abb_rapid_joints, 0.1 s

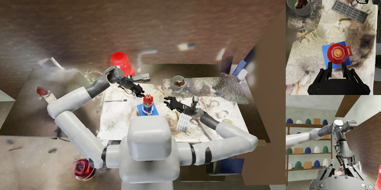R joints 49 75 -82 -109 97 -46 59, 330 -121 318, 16 85 50, 98 -18 0, 20. L joints -115 42 103 -99 -72 45 -48, 407 15 273, 5 -57 -82, -100 -7 -1, 23. Camera -124 25 1135, 52 -1 -86, -3 -100 -1
T_ROB_R: MoveAbsJ [48.9,74.7,-82.4,-108.6,96.5,-46.2,58.6], vmax, fine, tool0;
T_ROB_R: g_MoveTo 19.5;
T_ROB_L: MoveAbsJ [-115.5,42.0,102.7,-98.9,-72.0,45.3,-47.8], vmax, fine, tool0;
T_ROB_L: g_MoveTo 23.2;

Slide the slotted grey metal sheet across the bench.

T_ROB_R: g_MoveTo 20.1;
T_ROB_L: MoveAbsJ [-112.2,51.3,103.9,-104.2,-71.3,40.2,-45.2], vmax, fine, tool0;
T_ROB_L: g_MoveTo 0.0;
